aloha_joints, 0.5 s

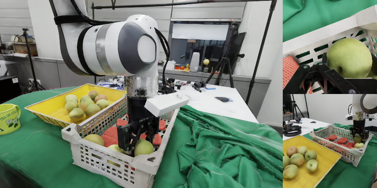R joints -25 17 1 -147 -22 158 -75, 380 -180 68, -13 -11 -99, -95 31 9, 70. Camera 93 -297 357, 86 38 -34, 42 -91 5
[-0.433, 0.299, 0.013, -2.563, -0.391, 2.750, -1.304, 0.80]

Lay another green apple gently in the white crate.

[-0.410, 0.312, -0.006, -2.548, -0.411, 2.762, -1.281, 0.35]
